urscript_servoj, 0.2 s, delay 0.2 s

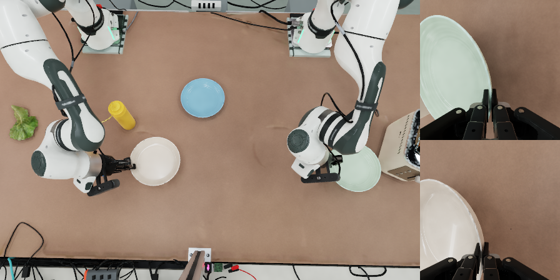R joints 4 45 11 -84 24 122 -18, 659 -275 77, -16 45 -88, 22 -85 -48, 7. L joints -13 39 0 -98 43 119 -41, 638 502 74, 1 61 -79, -1 -79 -61, 6. Camera 868 33 1051, -32 0 -95, -1 100 0
servoj([0.0671, 0.7874, 0.1837, -1.4622, 0.4224, 2.1289, -0.3175]) # right
rq_move(234) # right
servoj([-0.2351, 0.6782, -0.0032, -1.7060, 0.7475, 2.0750, -0.7134]) # left
rq_move(237) # left

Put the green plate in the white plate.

servoj([0.1549, 0.8123, 0.2138, -1.4468, 0.4393, 2.2054, -0.2275]) # right
rq_move(255) # right
servoj([-0.2341, 0.6619, -0.0068, -1.7120, 0.7291, 2.0648, -0.6946]) # left
rq_move(255) # left
